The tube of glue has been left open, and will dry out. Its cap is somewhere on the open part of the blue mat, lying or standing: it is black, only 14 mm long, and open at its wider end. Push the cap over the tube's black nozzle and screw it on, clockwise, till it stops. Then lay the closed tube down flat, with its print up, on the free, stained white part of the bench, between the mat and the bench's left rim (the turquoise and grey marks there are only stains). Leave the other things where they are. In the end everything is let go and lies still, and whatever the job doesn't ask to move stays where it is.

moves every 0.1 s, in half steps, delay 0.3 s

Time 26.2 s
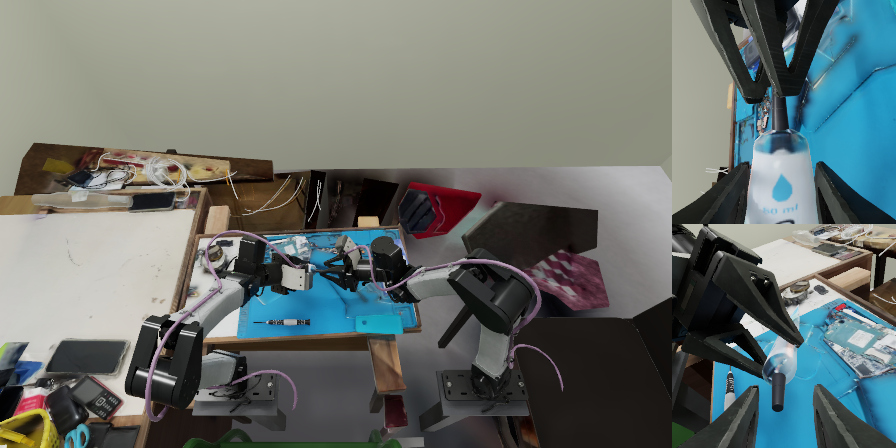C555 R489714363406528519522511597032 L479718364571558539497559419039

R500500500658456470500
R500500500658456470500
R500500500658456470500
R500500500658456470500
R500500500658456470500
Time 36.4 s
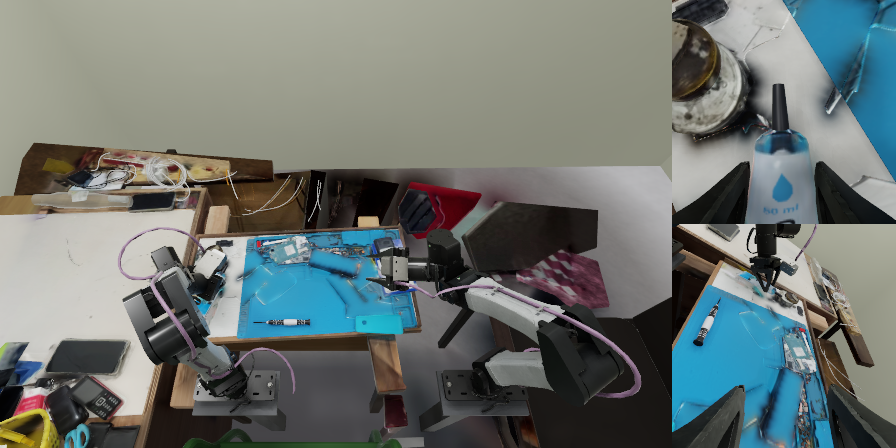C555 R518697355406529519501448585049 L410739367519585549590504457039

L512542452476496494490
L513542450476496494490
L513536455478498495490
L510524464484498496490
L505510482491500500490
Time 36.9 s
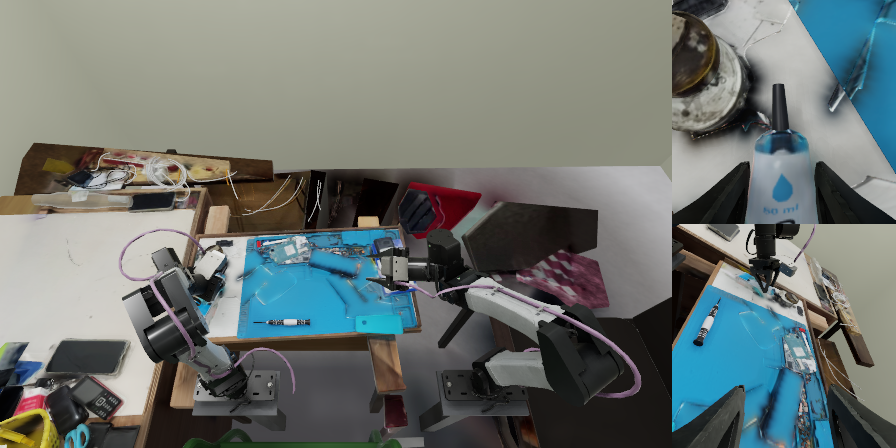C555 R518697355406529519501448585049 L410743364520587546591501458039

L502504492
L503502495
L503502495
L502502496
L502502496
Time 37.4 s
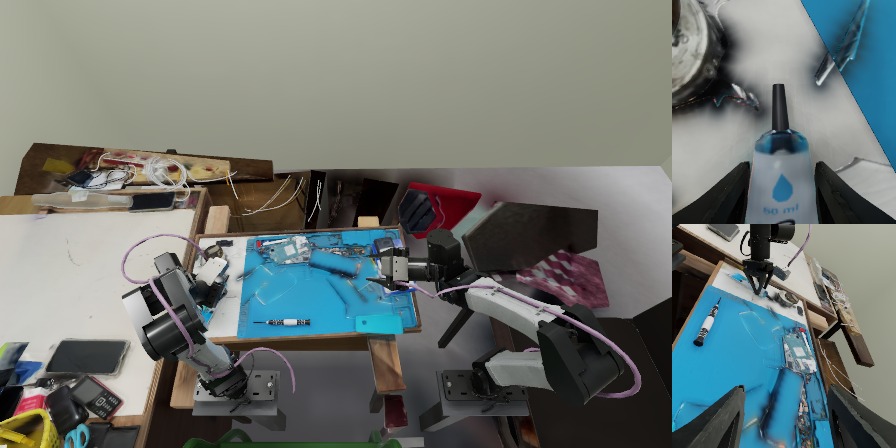C555 R518697355406529519501448585049 L411745361520589542591499459039

L502502496
L502502496
L502502496
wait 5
L501502498498500499522
L501502498498500499522
L501500498499500497520
L500494509
L497492514507502499500
L499492515507502499500
L497476514507502499500
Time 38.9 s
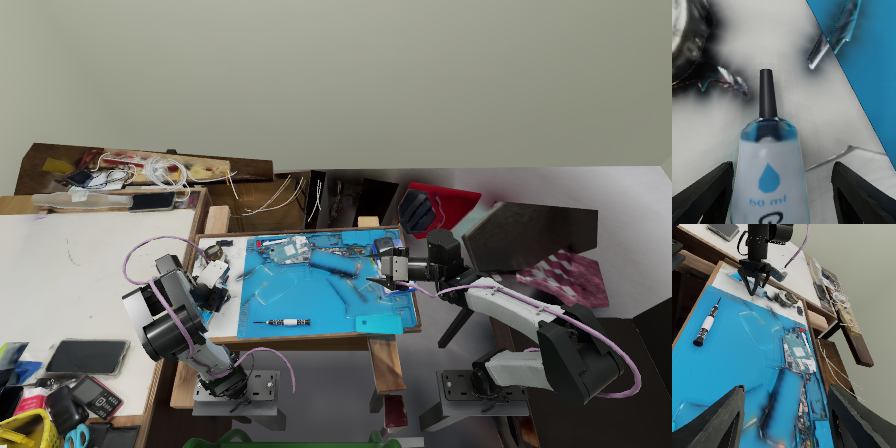C555 R518697356406529519501448585049 L411746359520590538591497459059

L497458514505500498500
L494426508
L491398500506500501500
L490384485506500501505
L489388469503500499505
L494408463
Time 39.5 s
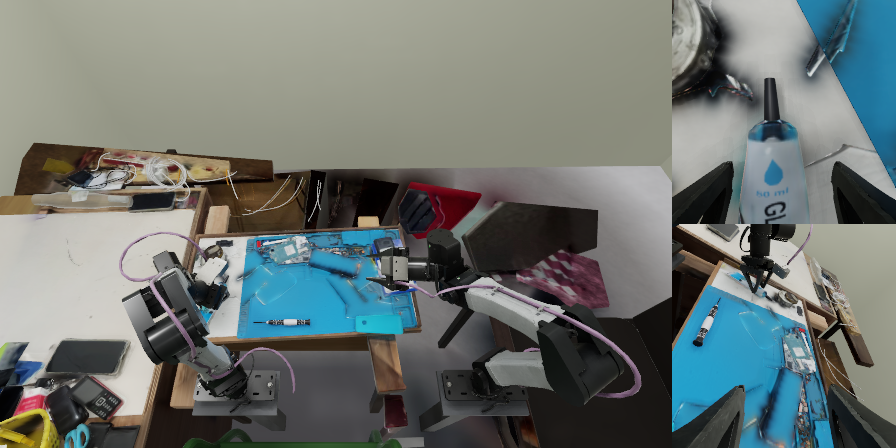C555 R518697356406529519501448585049 L410738360520590540591498459059

L500424462497502494500
L505444469497502494500
L506456476498502495500
L507470488
L503476495
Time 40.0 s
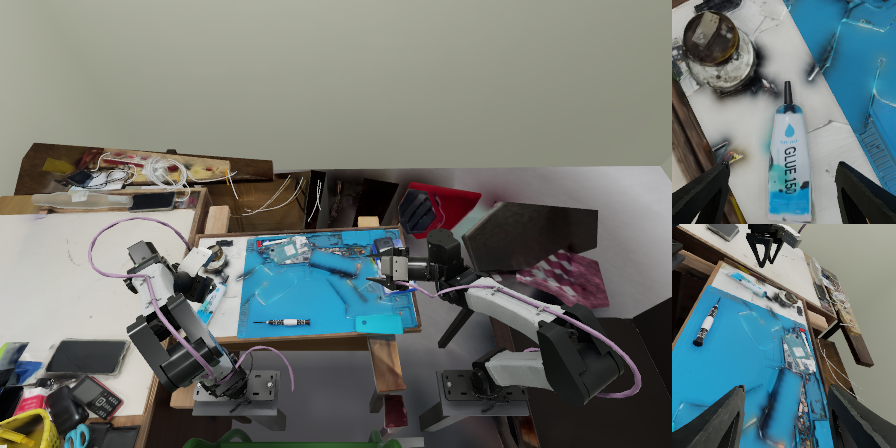C555 R518697356406529519501448585049 L407721356519589541591499459064

L500480500
L498480504
L495480504506500501500
L495480506508500502500
L495482506506500501500
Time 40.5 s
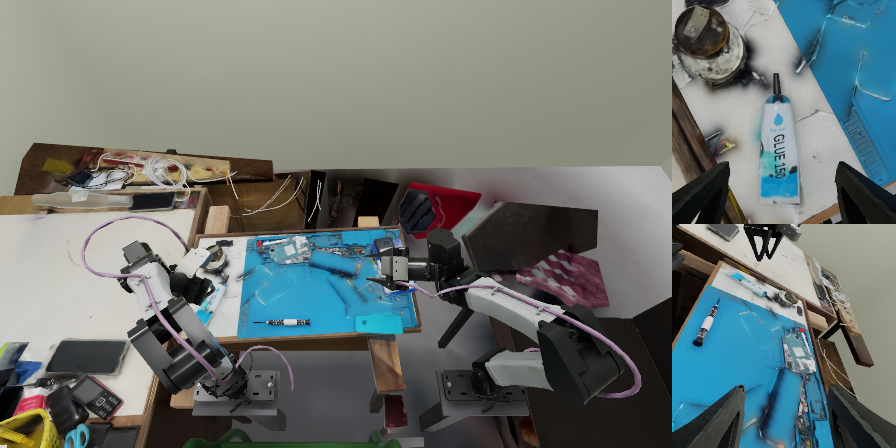C555 R518697356406529519501448585049 L408720354521590538591496458064

L498488504
L499496502
hold
hold
hold
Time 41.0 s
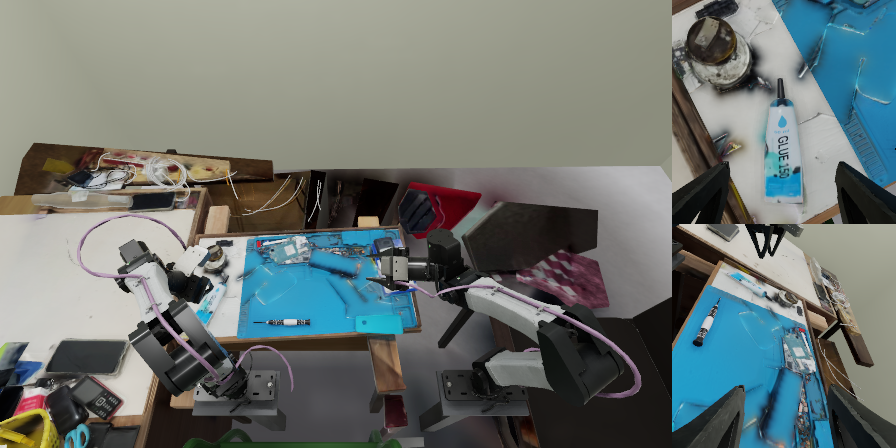C555 R518697356406529519501448585049 L407717355521589541591498458064

hold
hold
hold
hold
hold
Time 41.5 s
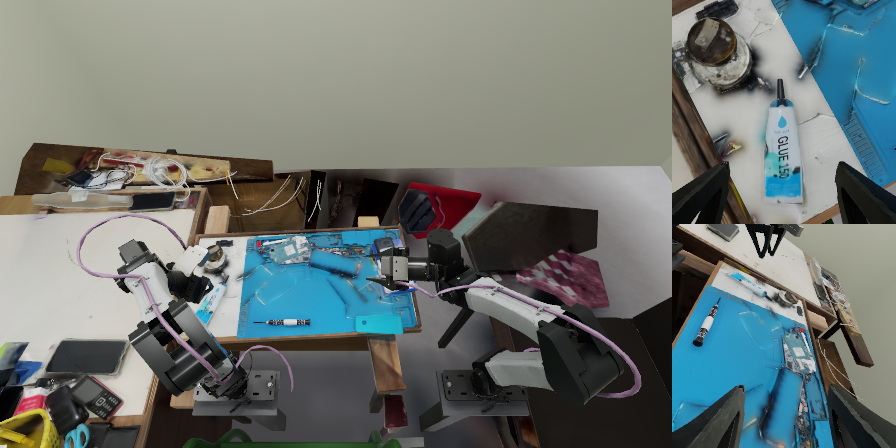C555 R518697356406529519501448585049 L407717355521589541591498458064

hold
hold
hold
hold
hold
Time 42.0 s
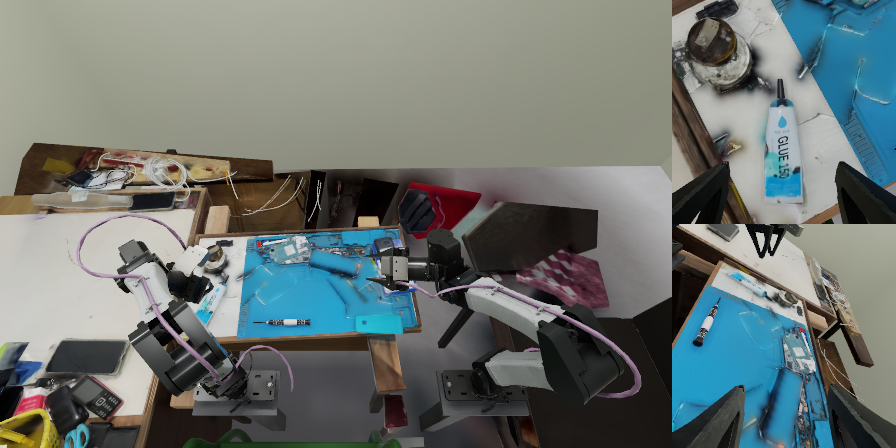C555 R518697356406529519501448585049 L407717355521589541591498458064

done
